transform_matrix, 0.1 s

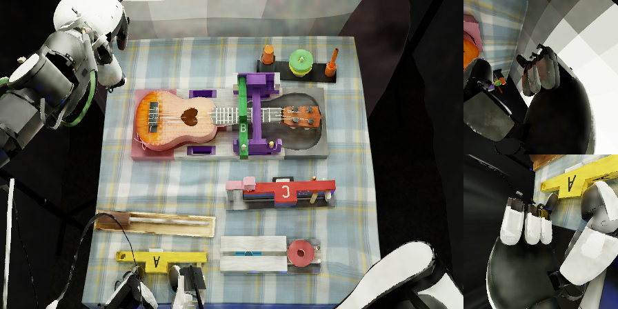R 250 145 16, 64 -2 -77, -4 -100 -1, 42, tips 41 108 71, 45 45 84, 26 79 3, 39 82 -12, 57 74 -22. L 593 209 130, 0 -39 -92, 100 0 0, 48, tips 22 -109 82, 23 -40 88, 19 -76 14, 35 -76 4, 52 -75 -7. Camera 151 -9 869, 34 3 -94, 1 -100 -3
right matrix: 0.766 -0.041 0.642 0.250 -0.036 -0.999 -0.021 0.145 0.642 -0.007 -0.767 0.016; gripper: 0.042; thumb: 0.041 0.108 0.071; index: 0.045 0.045 0.084; middle: 0.026 0.079 0.003; ring: 0.039 0.082 -0.012; little: 0.057 0.074 -0.022
left matrix: -0.006 1.000 -0.002 0.593 0.920 0.005 -0.393 0.209 -0.393 -0.005 -0.920 0.130; gripper: 0.048; thumb: 0.022 -0.109 0.082; index: 0.023 -0.040 0.088; middle: 0.019 -0.076 0.014; ring: 0.035 -0.076 0.004; little: 0.052 -0.075 -0.007

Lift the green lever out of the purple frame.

right matrix: 0.769 -0.042 0.637 0.240 -0.039 -0.999 -0.018 0.147 0.638 -0.011 -0.770 0.048; gripper: 0.048
left matrix: -0.007 1.000 -0.002 0.593 0.920 0.005 -0.392 0.209 -0.392 -0.005 -0.920 0.130; gripper: 0.053; index: 0.023 -0.041 0.088
